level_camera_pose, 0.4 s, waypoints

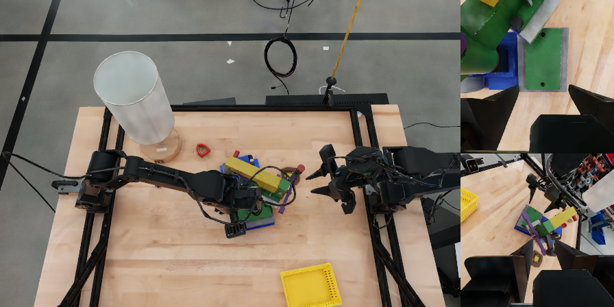R 214 836 273, -75 66 2, -41 -49 77, 32. L 5 962 234, 25 97 5, 20 0 -98, 79. Camera 1049, -1 92 40, 100 1 0
R554709318425566502459451577032 L501741309525597505520500402079

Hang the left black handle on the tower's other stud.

L501739308525597505520500402076
